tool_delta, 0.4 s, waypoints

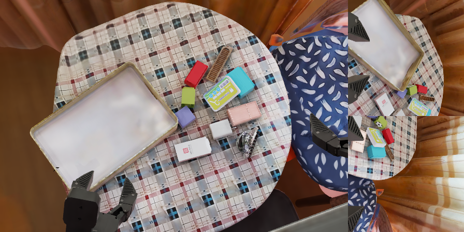R 309 773 231, -37 59 72, 89 0 46, 108. L -128 799 76, 5 75 66, 98 10 -19, 62. Camera 970, 0 97 25, 100 0 0

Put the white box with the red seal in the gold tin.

R499499500500500500500 L521563551478481541499
